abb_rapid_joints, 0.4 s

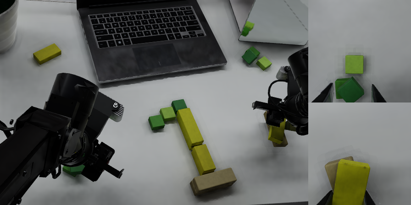R joints 15 105 74 -43 7 25, 387 -227 43, 25 -5 -97, -21 -98 0, 32. L joints -19 80 49 -32 5 14, 299 183 65, 35 -23 -91, -55 -83 0, 41. Camera -8 200 708, 54 -19 -82, -7 -98 19
T_ROB_R: MoveAbsJ [14.7,105.3,74.4,-43.3,6.6,25.3], vmax, fine, tool0;
T_ROB_R: g_MoveTo 32.3;
T_ROB_L: MoveAbsJ [-18.8,80.1,48.9,-32.0,4.7,14.4], vmax, fine, tool0;
T_ROB_L: g_MoveTo 41.4;

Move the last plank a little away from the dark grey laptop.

T_ROB_R: MoveAbsJ [14.7,105.6,74.2,-42.7,6.4,25.3], vmax, fine, tool0;
T_ROB_R: g_MoveTo 16.1;
T_ROB_L: g_MoveTo 42.1;
